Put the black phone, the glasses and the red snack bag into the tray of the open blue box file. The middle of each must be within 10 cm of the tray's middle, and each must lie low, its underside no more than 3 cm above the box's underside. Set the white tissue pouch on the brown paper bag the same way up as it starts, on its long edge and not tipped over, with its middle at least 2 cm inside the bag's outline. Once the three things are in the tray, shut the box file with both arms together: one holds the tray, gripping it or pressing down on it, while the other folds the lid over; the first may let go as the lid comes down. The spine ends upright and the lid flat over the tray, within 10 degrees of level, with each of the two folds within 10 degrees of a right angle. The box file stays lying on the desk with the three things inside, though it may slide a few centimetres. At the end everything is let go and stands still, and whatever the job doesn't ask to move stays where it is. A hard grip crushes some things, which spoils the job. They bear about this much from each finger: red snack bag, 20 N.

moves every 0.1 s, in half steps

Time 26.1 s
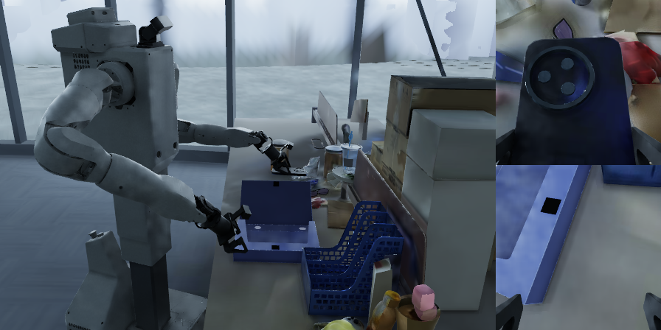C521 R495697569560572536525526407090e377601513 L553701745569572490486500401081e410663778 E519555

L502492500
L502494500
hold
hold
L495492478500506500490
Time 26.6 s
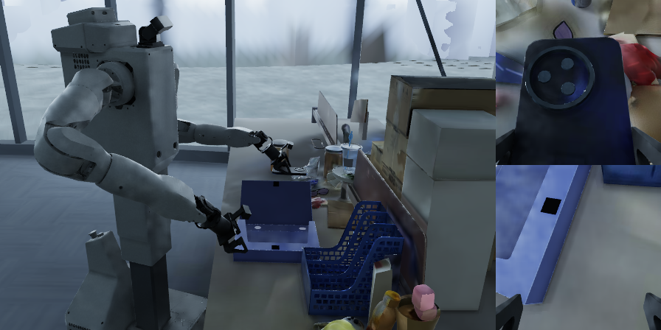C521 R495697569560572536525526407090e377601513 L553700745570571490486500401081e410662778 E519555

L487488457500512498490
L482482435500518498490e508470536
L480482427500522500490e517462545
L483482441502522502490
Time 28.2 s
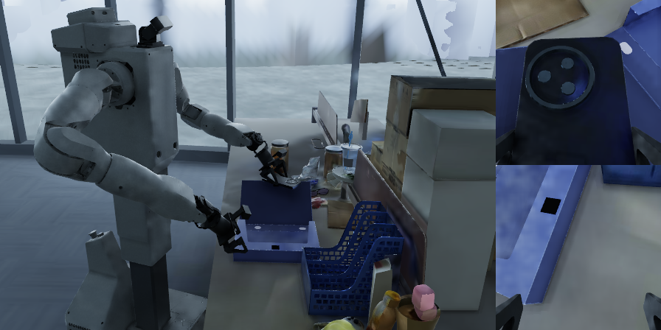C521 R495697569560572536525526407090e377601513 L539695697555571457439499421081e429646794 E519555

L493490452500516498490
L487500443500522498490e548476505
L486498433500528498490e558474503
L490498436502528498490
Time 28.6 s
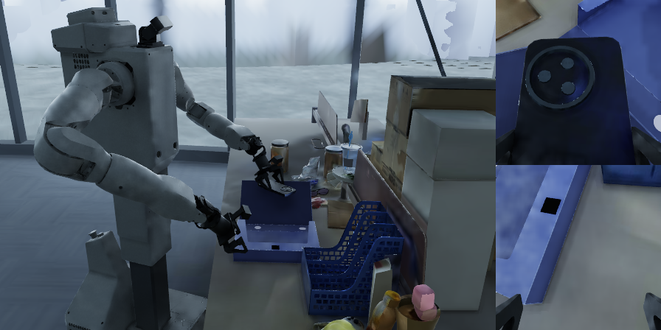C521 R495697569560572536525526407090e377601513 L533698684546572447426498433081e436644793 E519555

L500496440502526496490
L497500442500524498490
L493502442500526498490
L488512439500528498490
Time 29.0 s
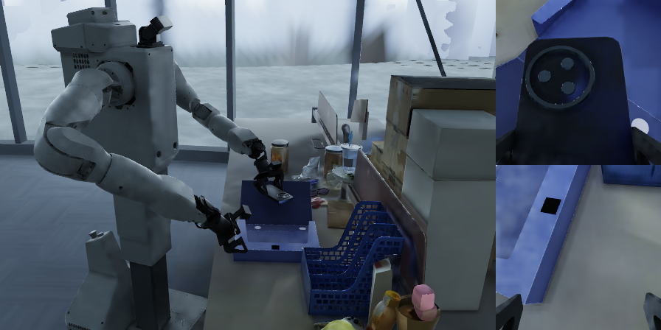C521 R495697569560572536525526407090e377601513 L529700672535572440414499448081e444645790 E519555

L497506446500524496490
L499502444498524496490
L492506436498528498490
L493506444500524500490
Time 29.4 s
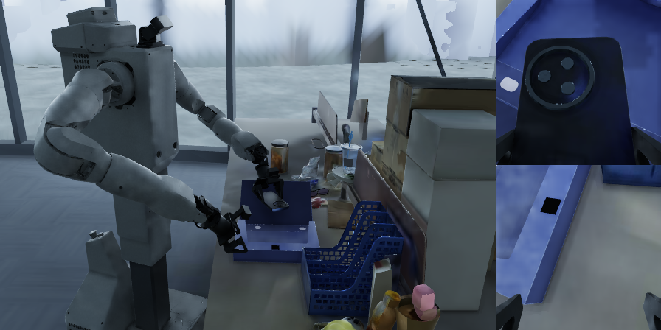C521 R495697569560572536525526407090e377601513 L526703661524571434406499465081e450647784 E519555

L492506440500524498490
L488510435498528498490
L497504442498522498490
L494504440498522498490
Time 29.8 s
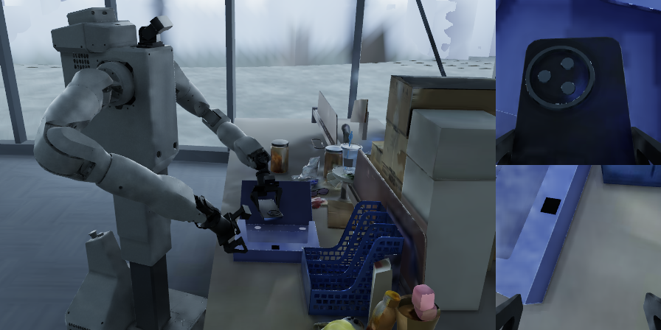C521 R495697569560572536525526407090e377601513 L521707650511571431401499483081e457650777 E519555

L488510435498528498490
L492508440500524498490
L494516440500520500490
L490524438498520500490
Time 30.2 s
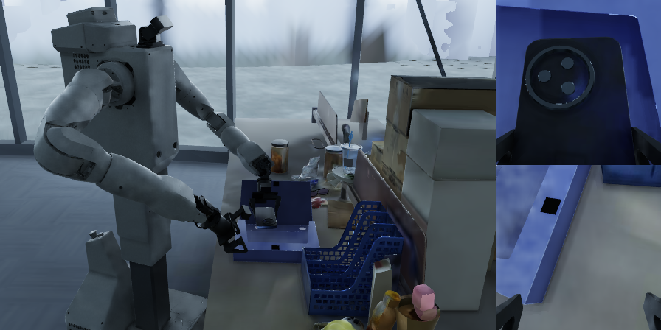C521 R495697569560572536525526407090e377601513 L517712639499571430400499501081e462652769 E519555

L495522442498516500490
L499534450500508500490
L499542454
L500534464
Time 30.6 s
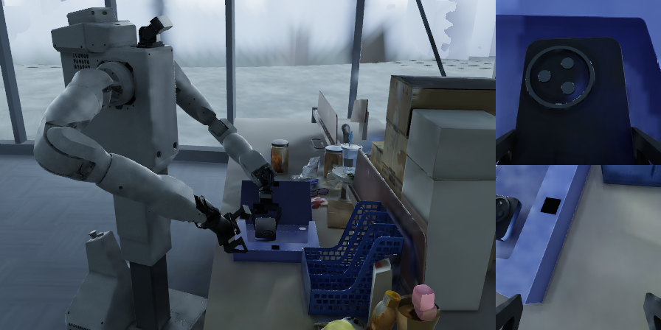C521 R495697569560572536525526407090e377601513 L517720631495571430400499506081e464657760 E519555

L496528470
L496524474
L505522478
L503514484
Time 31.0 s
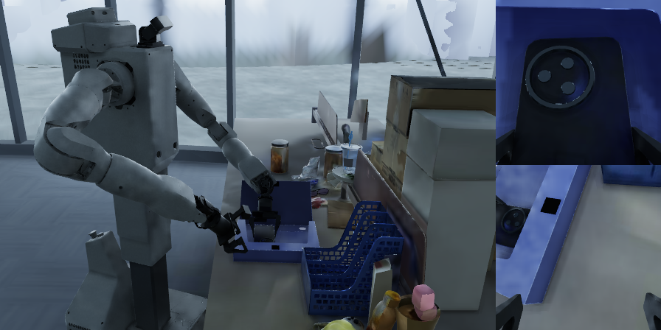C521 R495697569560572536525526407090e377601513 L516726627495571430400499506081e464659755 E519555

L501510484
L503508486
L503510488
L501508488
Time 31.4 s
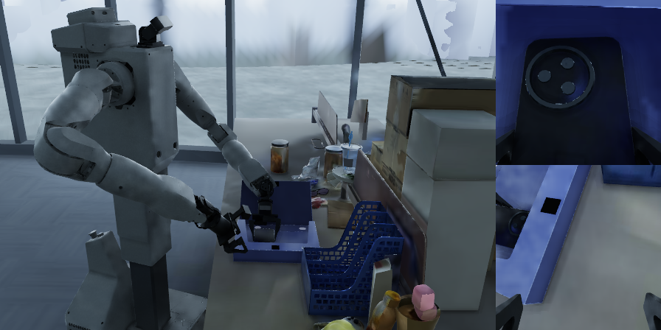C521 R495697569560572536525526407090e377601513 L516728625495571430400499506081e464660752 E519555

L501506490
L501506490
L501508488
L502508492500502500514
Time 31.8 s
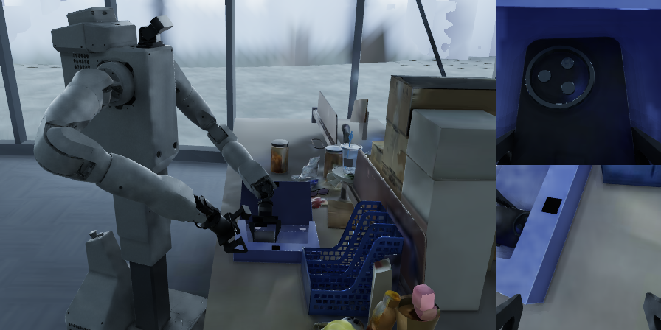C521 R495697569560572536525526407090e377601513 L517729623495570429400499506081e464661751 E519555

L500502494500502500509
L502500500500500500508
hold
L498506504
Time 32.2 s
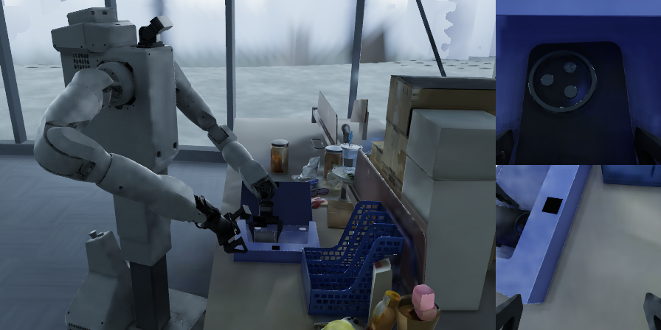C521 R495697569560572536525526407090e377601513 L517728622495570428400500507089e464661750 E519555

L496506504
L498504502
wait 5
L500476508
L501454514
L504428528500498500500
L510416539
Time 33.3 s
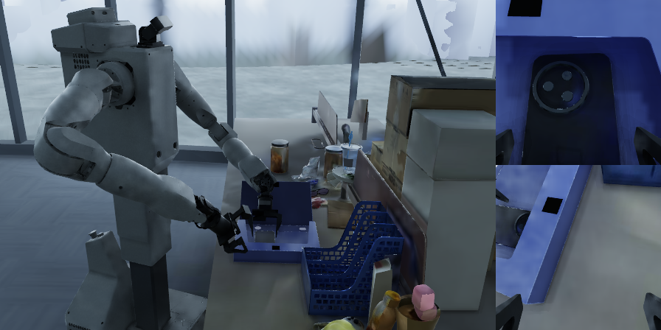C521 R495697569560572536525526407090e377601513 L517719624495570429400500506089e465659754 E519555

L518432559502488498500
L516456569502480500500
L504478570504478502500
L500490572504476504500
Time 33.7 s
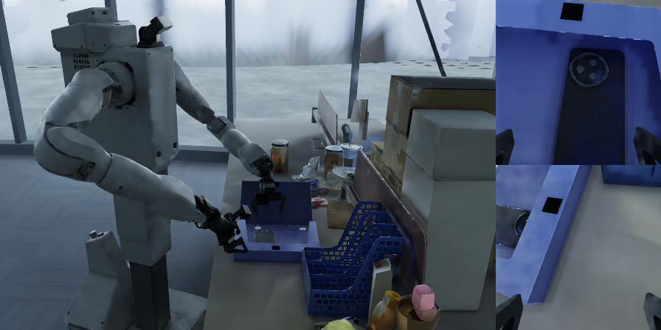C521 R495697569560572536525526407090e377601513 L522709635506570429400501492089e462655766 E519555

L506492576502474504500
L504492568502476504500
L508492572504476502465e455492545
L508488572502474502465e450494543
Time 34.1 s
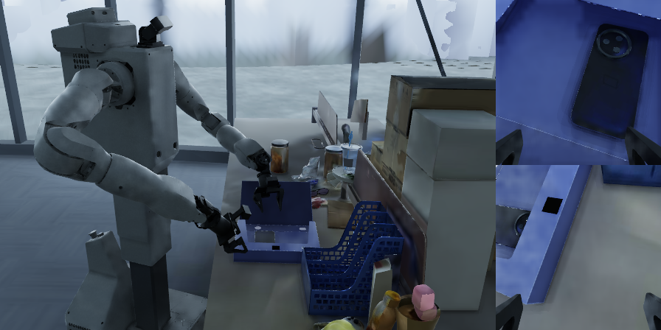C521 R495697569560572536525526407090e377601513 L526706649519571432404500474065e454653775 E519555

L502494562500476504478
L500496564502476504500
L504492570504472504500
L502492562502476504500
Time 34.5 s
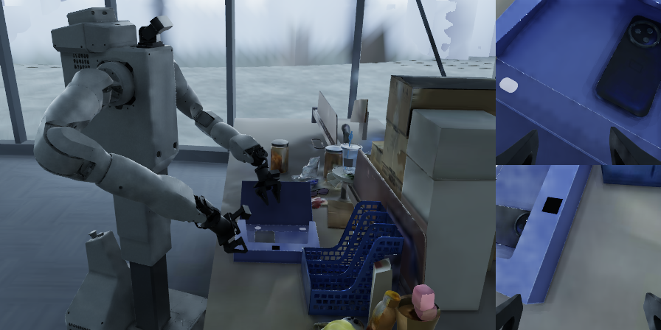C521 R495697569560572536525526407090e377601513 L528703661530572437410499456052e446652781 E519555

L504492562502476502500
L508490568502472502500e466480536
L497496556502478504500e474478534
L504492562502478504500
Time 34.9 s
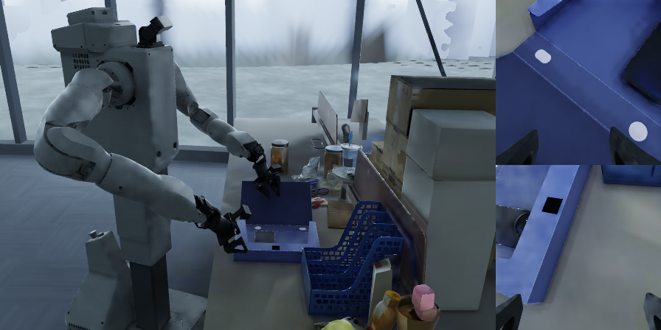C521 R495697569560572536525526407090e377601513 L530702673540573444420498440052e439650787 E519555

L514484569502472502500
L506490560502476502500
L497496556502478504500e473482526
L500494560500474504500e473480526
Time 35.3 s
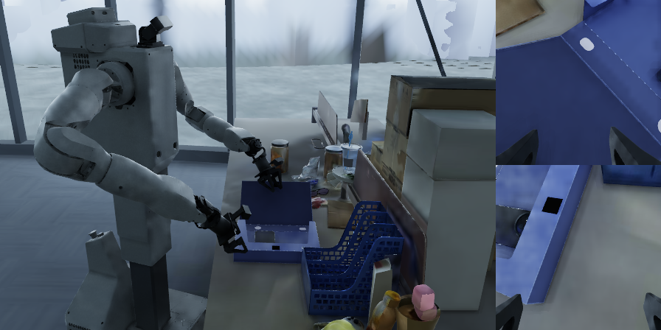C521 R495697569560572536525526407090e377601513 L533699686549574453433498426052e433649790 E519555

L505488556500478502500
L514484563502476500500
L510486564502472502500
L503490556500476502500e481480521
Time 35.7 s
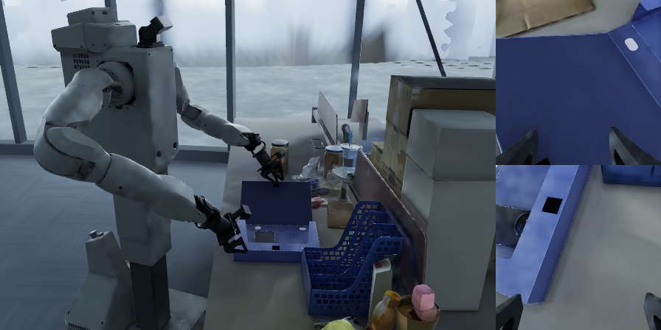C521 R495697569560572536525526407090e377601513 L537695699558574465449499414052e428647793 E519555

L501494554500478504500e489472525
L508488566502476504500
L516482569504476500500
L514498559500476502500e487486513
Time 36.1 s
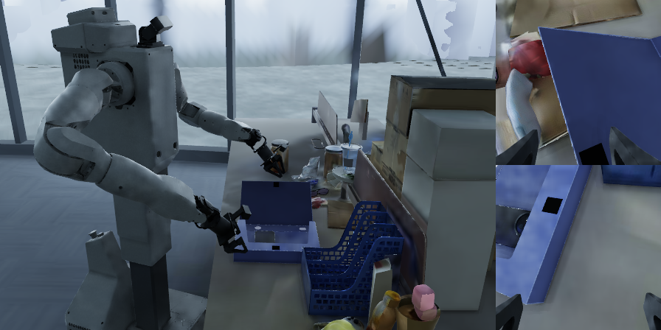C521 R495697569560572536525526407090e377601513 L541693712562575476464500407052e425645796 E519555

L512512559498476504500e493486512
L518512561500478502500
L519504549504484500500
L516512527500490500500
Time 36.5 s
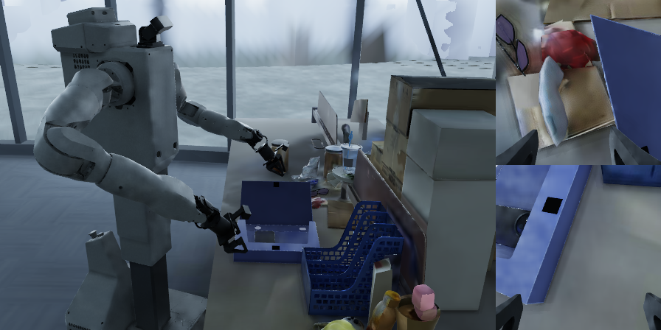C521 R495697569560572536525526407090e377601513 L543695723564576485477500403052e423644797 E519555

L515520517498492500500e514490503
L517522515500492500500e518488505
L517516517
L523500515500496498500
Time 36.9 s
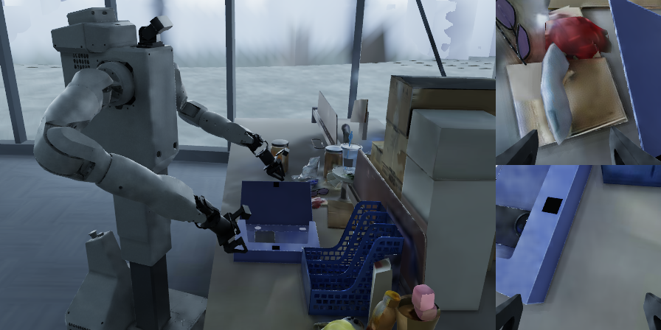C521 R495697569560572536525526407090e377601513 L544702724562577487480499402052e425644797 E519555

L519498511500496498500
L515502511500496498500
L513502509
L513504509500496500500
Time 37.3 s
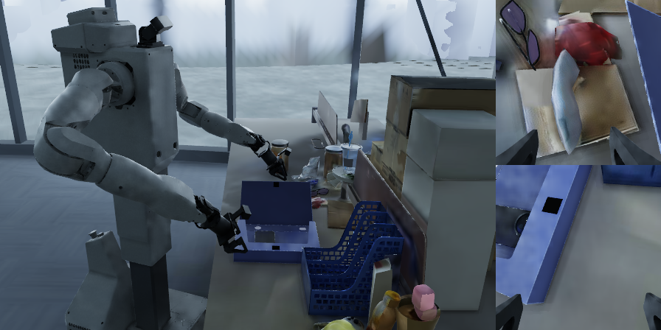C521 R495697569560572536525526407090e377601513 L547702727563577489483500402052e425644797 E519555

L512504507
L508500502e508494502
L504498500
L502496500
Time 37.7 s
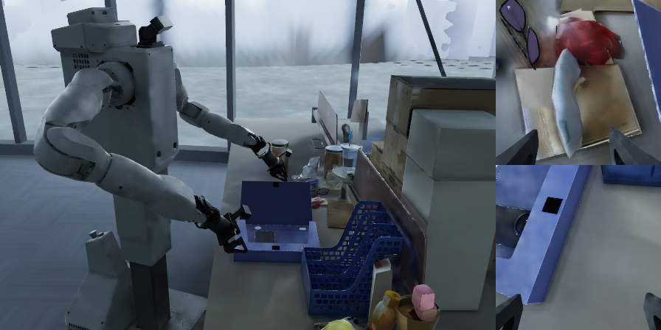C521 R495697569560572536525526407090e377601513 L547704727563577489483499401052e426644796 E519555

L504492502
L504492502
L504492502
L502494500
L502496500
hold
L502496500
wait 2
L508514504
L518530505
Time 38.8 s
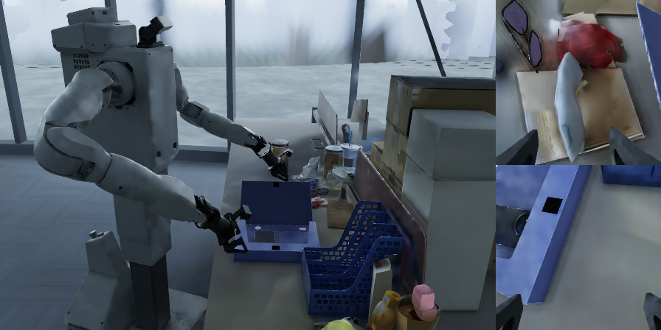C521 R495697569560572536525526407090e377601513 L549705728563577489484499401052e427644796 E519555

L531546510
L535554510
L535550510
L530546504
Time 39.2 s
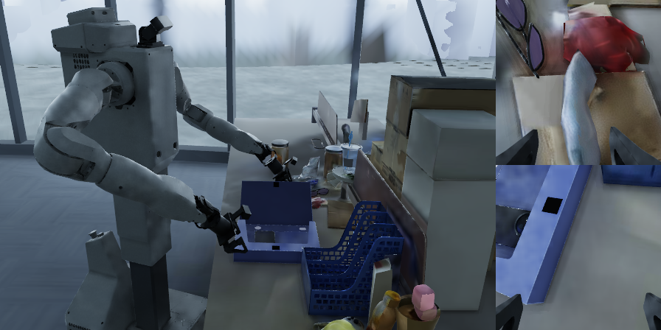C521 R495697569560572536525526407090e377601513 L555716730563577489484500401052e431647792 E519555

L522540499
L516534495
L510528491
L506528492
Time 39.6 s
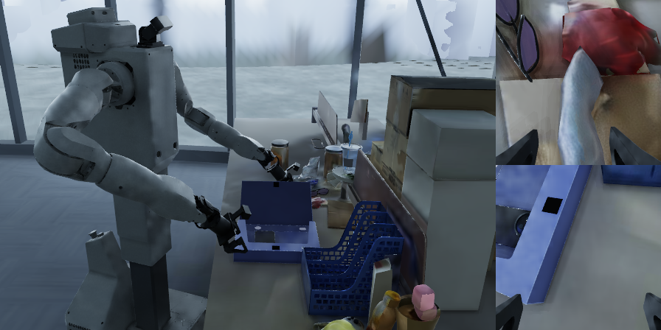C521 R495697569560572536525526407090e377601513 L557722730563577489484500401052e433650789 E519555

L506520494e499518480
L504516494e497516482
L498512492500500500465
L498502496500500500465
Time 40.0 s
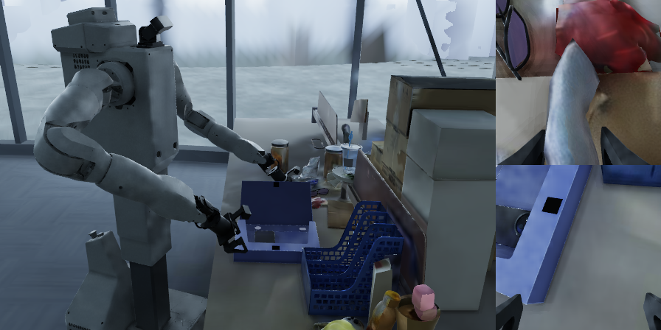C521 R495697569560572536525526407090e377601513 L558726728564576489484499401033e433653786 E519555

L500500500502500500478
L498500498502500500493
L500498498500500500492
L500498500500500500492
L496488500
L494476502
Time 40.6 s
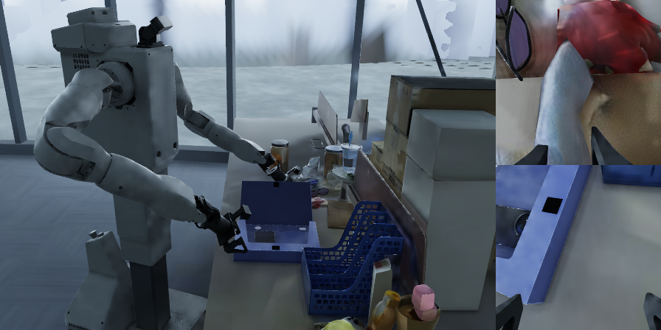C521 R495697569560572536525526407090e377601513 L558725728564576490484500401026e433653787 E519555

L490458507
L488442507
L488428499
L491418484
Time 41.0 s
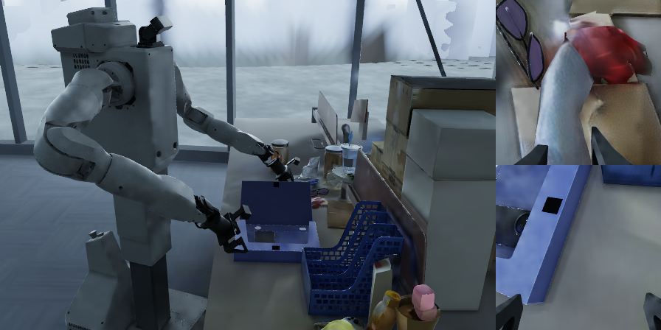C521 R495697569560572536525526407090e377601513 L557712729564576490485500401026e432650790 E519555

L494418474
L496420474
L497430480
L497438482
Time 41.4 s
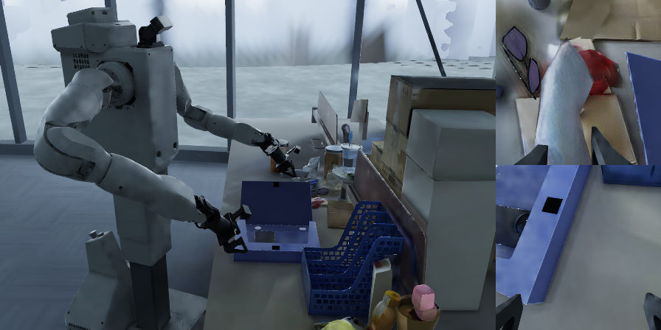C521 R495697569560572536525526407090e377601513 L557698724564576490485500401026e433648791 E519555

L497466490e513478513
L498488496e511480513
L502494504
hold
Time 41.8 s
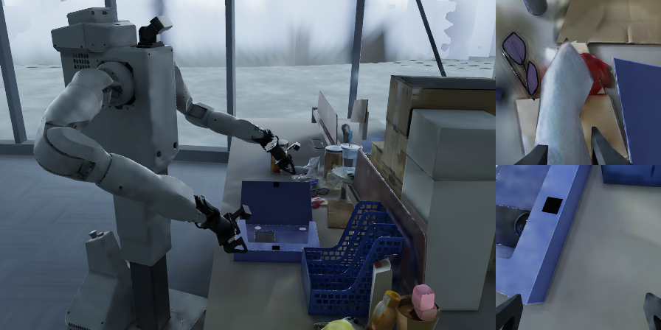C521 R495697569560572536525526407090e377601513 L556694723564576489484500401026e434646793 E519555

hold
hold
L513496485500508500490
L526494470500516500490
L545484455500522500490
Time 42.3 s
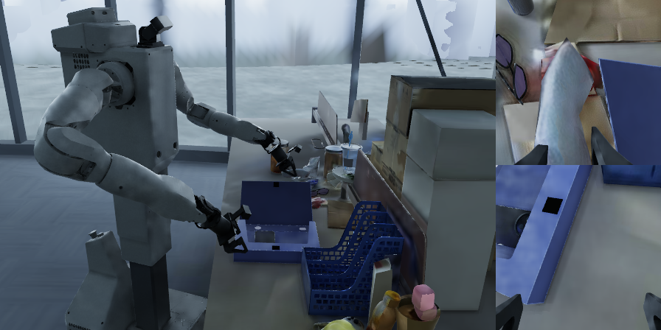C521 R495697569560572536525526407090e377601513 L558697719561577484477499403026e438645792 E519555

L561474454502524498490e580462497
L558470463500520496490e574458502
L564468464502522494490e572462496
L564476458502524496490
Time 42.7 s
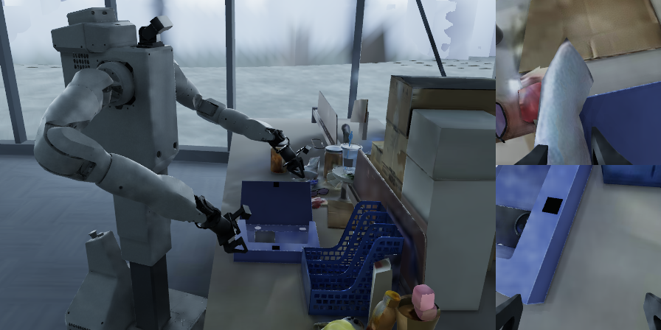C521 R495697569560572536525526407090e377601513 L567694711559577475461499408026e450640791 E519555

L567480450502524498490
L546482463500516498490e553482481
L548486459498516498490e555482477
L553494455500520498490
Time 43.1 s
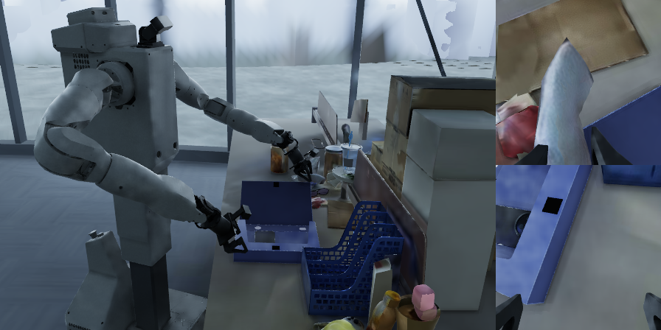C521 R495697569560572536525526407090e377601513 L573696702554578467449499414026e460638786 E519555

L569494452500520496490
L552490461498512496490
L546498457498512498490
L541518452500514500490e548496457
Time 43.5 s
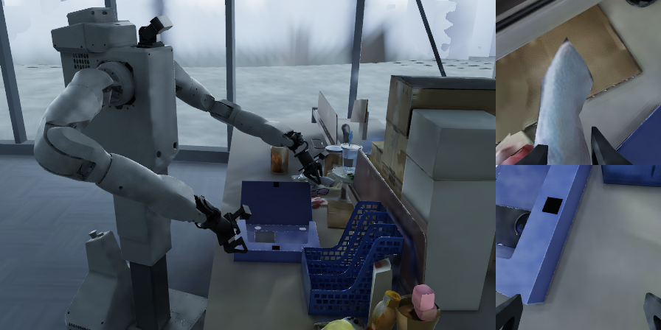C521 R495697569560572536525526407090e377601513 L583698694551577462440500420026e468639779 E519555

L547532451500514500490e553498447
L538506464498510498490
L538506468498508496490
L538524466498510496490
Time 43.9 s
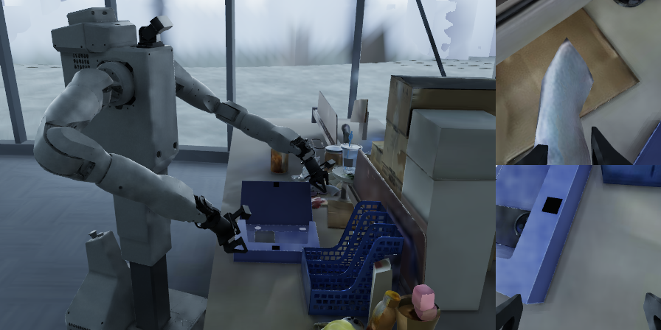C521 R495697569560572536525526407090e377601513 L589703687548577457433500425026e475640771 E519555

L544544465500510498490
L531554456498510500490
L528550458498508500490
L526534470498506498490
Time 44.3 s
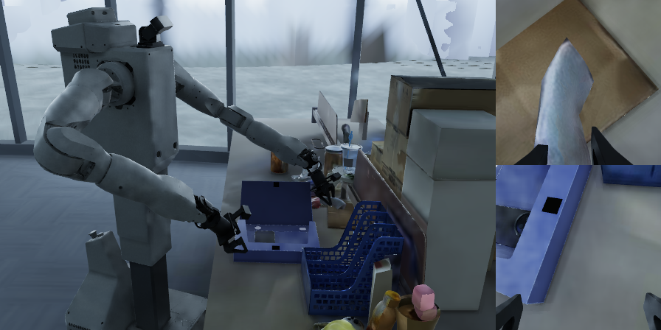C521 R495697569560572536525526407090e377601513 L594717681544577454429499430026e480643760 E519555

L521528479
L517526489
L514528497
L510520495
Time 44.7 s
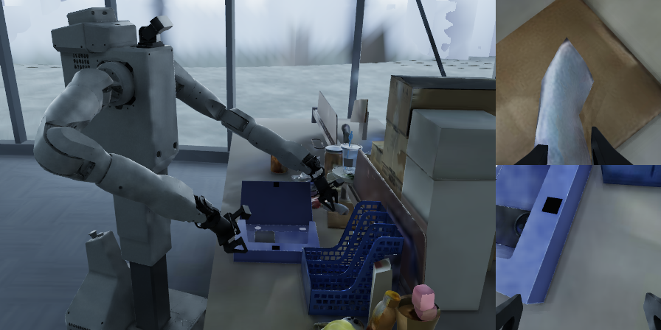C521 R495697569560572536525526407090e377601513 L597722680545577454429500430026e482645754 E519555

L508514494
L505512490
L505508490
L505508490
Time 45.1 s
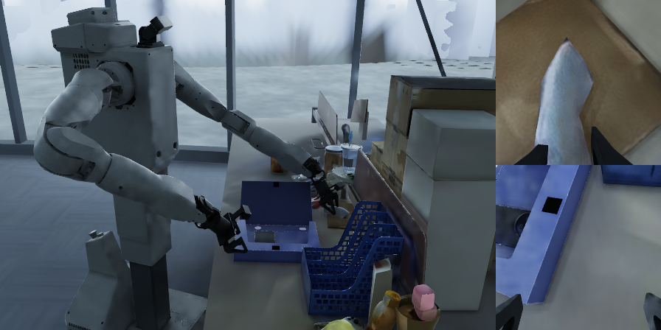C521 R495697569560572536525526407090e377601513 L598726679545576453428499430026e483646751 E519555

L506506496
L506508496
L506506496
L506502494500502500538
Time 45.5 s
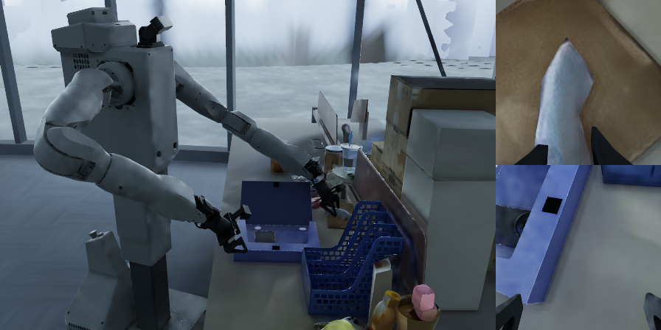C521 R495697569560572536525526407090e377601513 L599727679545576453428499430030e483646748 E519555

L502500494500502500538
L500498496500500500528
L500496498500500500508
hold
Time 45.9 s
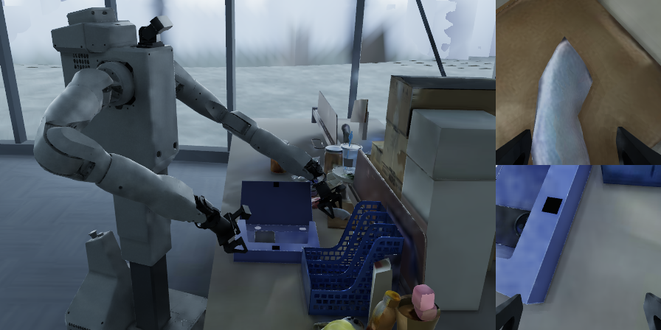C521 R495697569560572536525526407090e377601513 L599728678545576453428500431062e484646748 E519555

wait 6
L496476504
L492452508
L483428521502504500500
L483414543504504502500
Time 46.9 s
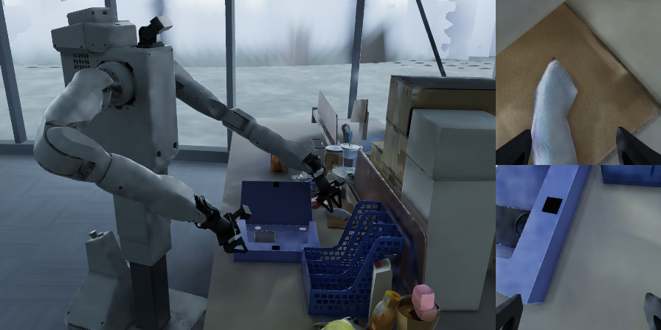C521 R495697569560572536525526407090e377601513 L597717678543577452426499433062e483643755 E519555

L474418570510516503516
L465432586516528505516
L466440596520532507510
L474440600520530507500
